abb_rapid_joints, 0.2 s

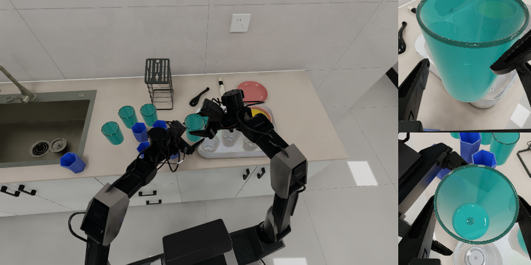R joints 16 109 -107 35 36 -25, 407 -122 228, 44 77 -46, 87 -50 0, 72. L joints -44 125 -103 -8 -16 7, 400 -114 184, 46 -85 -25, -88 -47 0, 95. Camera -3 -3 869, 49 -16 -85, -28 -96 2
T_ROB_R: MoveAbsJ [16.2,109.3,-107.3,34.8,36.5,-25.5], vmax, fine, tool0;
T_ROB_R: g_MoveTo 72.0;
T_ROB_L: MoveAbsJ [-43.6,125.0,-102.7,-8.2,-15.8,7.0], vmax, fine, tool0;
T_ROB_L: g_MoveTo 95.1;

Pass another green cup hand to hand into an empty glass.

T_ROB_R: MoveAbsJ [15.5,109.5,-108.2,35.6,36.7,-25.6], vmax, fine, tool0;
T_ROB_R: g_MoveTo 30.9;
T_ROB_L: MoveAbsJ [-42.1,117.4,-91.3,-12.2,-15.6,6.8], vmax, fine, tool0;
T_ROB_L: g_MoveTo 95.6;
